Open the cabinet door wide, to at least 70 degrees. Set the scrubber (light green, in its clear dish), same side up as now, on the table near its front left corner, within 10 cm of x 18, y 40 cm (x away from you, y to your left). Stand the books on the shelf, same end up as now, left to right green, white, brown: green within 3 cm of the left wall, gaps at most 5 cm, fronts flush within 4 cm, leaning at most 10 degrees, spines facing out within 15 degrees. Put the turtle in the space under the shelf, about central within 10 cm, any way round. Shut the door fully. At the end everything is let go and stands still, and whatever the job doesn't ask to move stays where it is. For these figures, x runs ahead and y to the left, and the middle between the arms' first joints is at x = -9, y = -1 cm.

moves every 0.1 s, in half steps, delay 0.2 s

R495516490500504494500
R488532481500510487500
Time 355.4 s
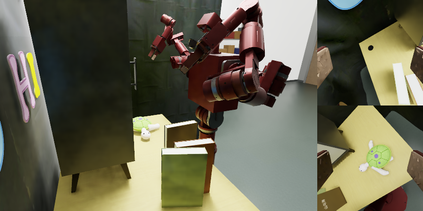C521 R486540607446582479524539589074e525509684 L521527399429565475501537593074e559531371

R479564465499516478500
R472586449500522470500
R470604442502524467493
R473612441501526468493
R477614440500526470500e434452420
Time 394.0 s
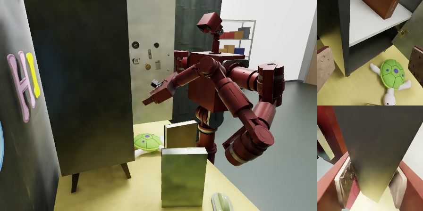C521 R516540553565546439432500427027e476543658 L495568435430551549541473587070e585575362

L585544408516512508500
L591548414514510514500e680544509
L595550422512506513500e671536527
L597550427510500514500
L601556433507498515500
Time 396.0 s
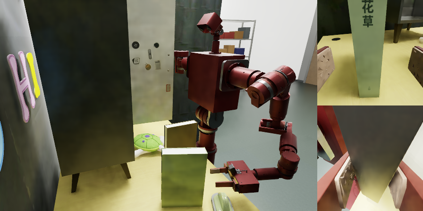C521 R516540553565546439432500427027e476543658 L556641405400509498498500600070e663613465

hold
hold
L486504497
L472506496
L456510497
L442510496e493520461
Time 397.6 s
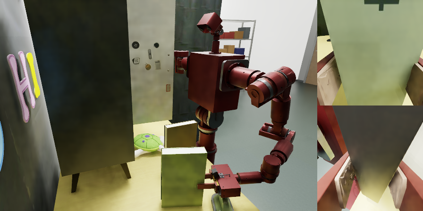C521 R516540553565546439432500427027e476543658 L540644404400508499499500600044e660618454

L500488500
L500476500
L502474501
L502478501
L500486500e518490485
Le514494486
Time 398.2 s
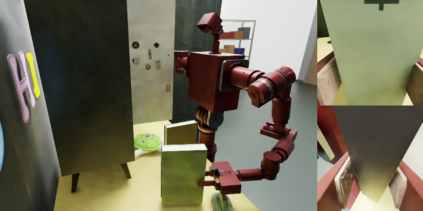C521 R516540553565546439432500427027e476543658 L540639404400508499499500600044e662617454

hold
hold
hold
L489484507501508503490
L478468513500518504490
L459440525500534506490
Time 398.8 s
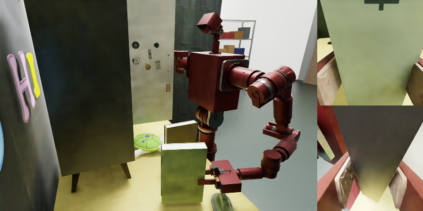C521 R516540553565546439432500427027e476543658 L539638405400509501501500600044e663617447

L444418537501548509490
L435404544499552508490
L431398547500552506490
L433396548497548503490
L437396549497542501490
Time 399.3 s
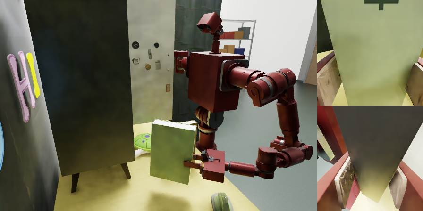C521 R516540553565546439432500427027e476543658 L525617415409502541541498591044e653621419

L439394550496536500490e381500394
L442390549496532500490e369492409
L446392548496526500490
L446394548496520499490
L446392548494512498490
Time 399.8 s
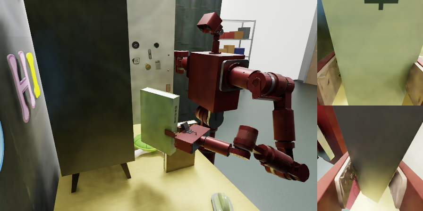C521 R516540553565546439432500427027e476543658 L507587431429504570570498572044e621619389

L448390549494508498490
L447390551494500498490
L447392551492494497490
L445396550491482497490
L440402546489470494490e362424509
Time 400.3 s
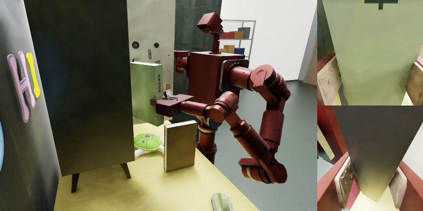C521 R516540553565546439432500427027e476543658 L495561443431510572572496570044e590607379

L437416545489456496490e351422539
L434432542491444495490
L443450539492440499490
L455470535495442502490
L459496532497440508490
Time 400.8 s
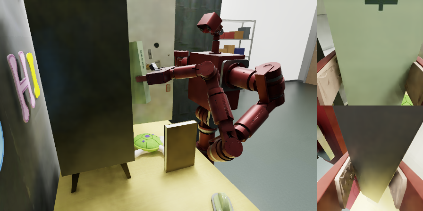C521 R516540553565546439432500427027e476543658 L477543454408520534534498594044e556588389

L459518532497436509490e437486630
L455536511496438511490e462502610
L456548499497444514490
L453554472497460509490
L448554451496474505490
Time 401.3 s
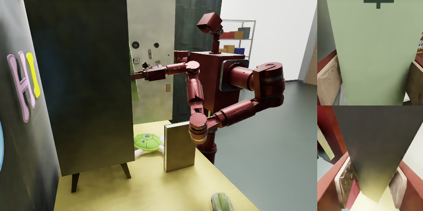C521 R516540553565546439432500427027e476543658 L465548457403511477477500597043e539582413

L456542452499486502490
L466528466e508498467
L482524480e506496472
L493522491
L499516497498500499514
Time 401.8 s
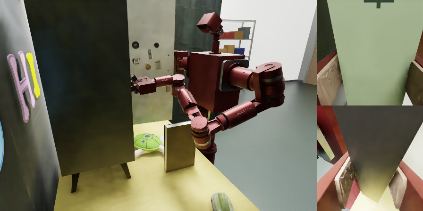C521 R516540553565546439432500427027e476543658 L455558448406508466466499594043e541585413

L500506500498500499514
L500504500500500500507
hold
hold
hold
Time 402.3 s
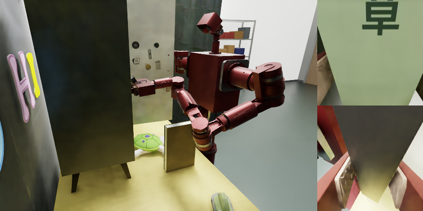C521 R516540553565546439432500427027e476543658 L455559448406508467466500594057e541585412

hold
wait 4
L500500500500500500460
L500500500500500500460
L500500500500500500460
L500500500500500500460
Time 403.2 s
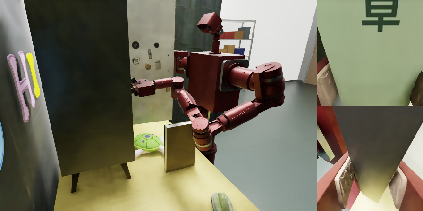C521 R516540553565546439432500427027e476543658 L455559448406508467466500594043e542585411

L500500500500500500460
L499496497
L498494495
L498496493
L498500493
L498502495
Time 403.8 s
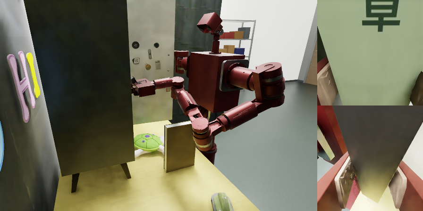C521 R516540553565546439432500427027e476543658 L455559448406509467466499594043e542585411

hold
L500502500
L500504500
hold
L500502500500500500514
L500500500500500500511
L500500500500500500505
hold
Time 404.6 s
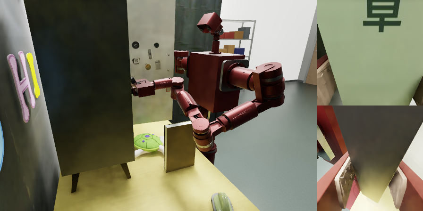C521 R516540553565546439432500427027e476543658 L455559447406508467466499594057e542585410

hold
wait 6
L519498507
L538496514
L561494525
L579494533
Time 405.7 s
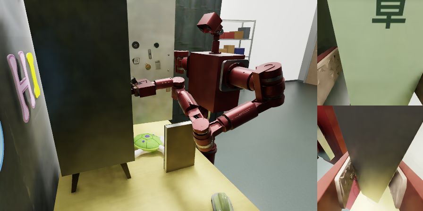C521 R516540553565546439432500427027e476543658 L458559448406509466466500594054e542586411

L571498515500504504500
L563502496501506509500
L546514455501510515505
L531522428499514521505
L528542408495512524510
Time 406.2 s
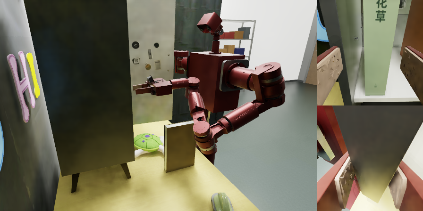C521 R516540553565546439432500427027e476543658 L476560446404500473473496596058e553592402

L533552405494514528509
L553568415492510523500
L573576429491508520500e669528417
L588582451492506516500e658526447
L599584468492504510500
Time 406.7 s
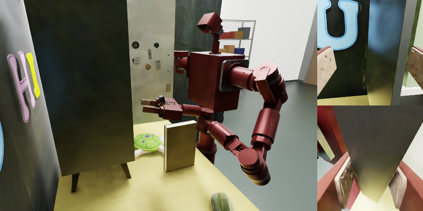C521 R516540553565546439432500427027e476543658 L491575426404476484484495599067e586599375

L605580487493502506500
L604574500494502504500
L606576513
L606574520496502499500
L606572530498502495500e573520521
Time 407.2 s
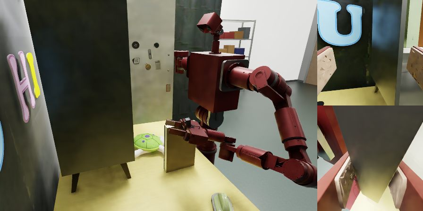C521 R516540553565546439432500427027e476543658 L516593424405471487487498599067e613603370

L604572536498500493500e568524529
L602570546501500492500
L600564554502502490500
L595564561502502488500
L591564565503500486500
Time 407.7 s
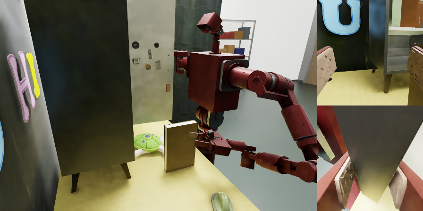C521 R516540553565546439432500427027e476543658 L543612434403477488488500599067e628609378

L582566577504498484500
L573566586504498482500
L544566595504496482500
L521568604505492481500
L490556586504490482500
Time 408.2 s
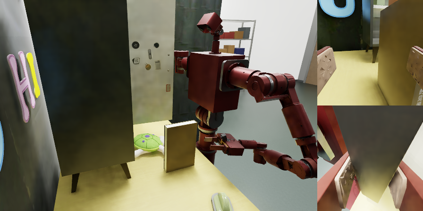C521 R516540553565546439432500427027e476543658 L563630456401492486486499599067e636620396

L463548572503490486500
L461534548502492490500e466526564
L468520529502496494500e471516538
L482510515
L496502505
